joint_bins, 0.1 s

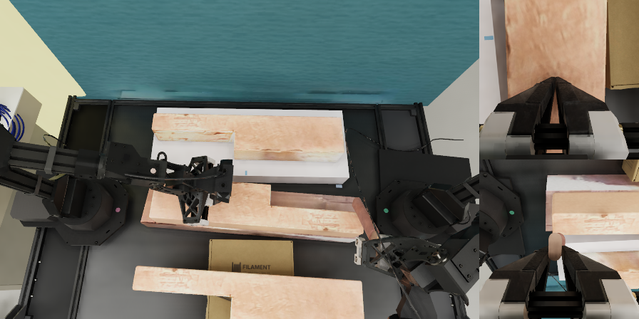R joints 44 -17 13 -11 105 -49, -113 -251 264, 26 -1 -96, 7 100 1, 11. L joints 0 -12 36 -2 36 5, 0 86 160, -3 -49 -87, -100 5 1, 0. Camera -182 29 915, 35 1 -94, 2 -100 0

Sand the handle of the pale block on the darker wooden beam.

128 128 128 128 128 128 0 128 128 128 128 128 128 0
